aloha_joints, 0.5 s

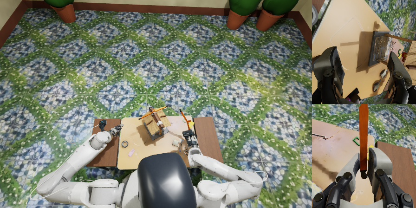R joints -53 -16 4 -127 -40 56 5, 429 -246 150, 94 5 -33, 15 -94 30, 11. L joints 87 -16 -60 -116 -51 30 -5, 426 288 159, 61 -33 -72, 49 -56 67, 73. Camera 40 28 1324, 46 -1 -89, 3 -100 2
[1.518, -0.284, -1.055, -2.031, -0.894, 0.520, -0.089, 0.58, -0.929, -0.277, 0.076, -2.217, -0.700, 0.975, 0.095, 0.09]

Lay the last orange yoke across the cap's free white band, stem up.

[0.887, -0.555, -0.584, -1.567, -0.247, 0.858, -0.878, 0.58, -0.843, -0.219, 0.118, -2.168, -1.201, 0.545, 0.152, 0.00]
